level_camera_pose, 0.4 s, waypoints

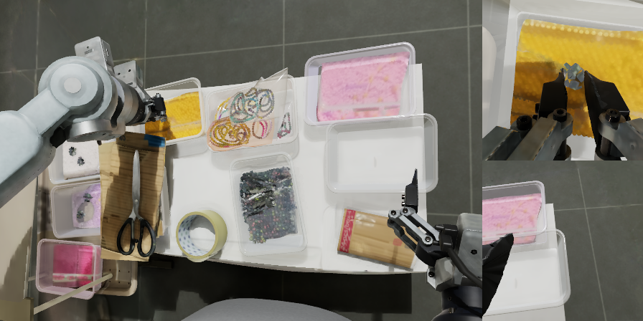R 96 499 5, 8 61 79, 100 0 -9, 92. L -414 676 130, -19 98 6, 96 17 23, 13. Camera 700, -33 94 5, 94 33 0
R524625251508561579600500491092 L397669282481598506596517523013

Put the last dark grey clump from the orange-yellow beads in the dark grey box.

R524625251507561579600500491092 L405653275483598510597515519000
